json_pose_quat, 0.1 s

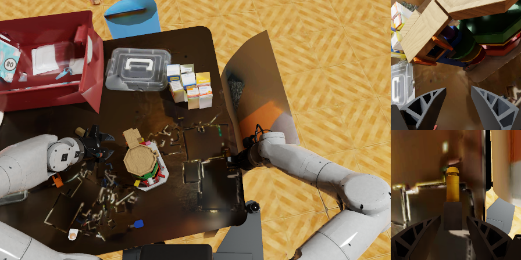R 392 -167 39, 6 39 -92, 6 -92 -39, 36. L 429 271 173, 39 -40 -83, -86 15 -48, 44. Camera 69 -40 1194, 38 2 -92, 1 -100 -1
{"right": {"position": [0.392, -0.167, 0.039], "rotation": [0.200, -0.979, -0.026, -0.033], "gripper": 0.036}, "left": {"position": [0.429, 0.271, 0.173], "rotation": [0.035, -0.583, 0.759, -0.288], "gripper": 0.044}}

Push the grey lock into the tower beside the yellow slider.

{"right": {"position": [0.394, -0.163, 0.031], "rotation": [0.199, -0.979, -0.028, -0.034], "gripper": 0.037}}
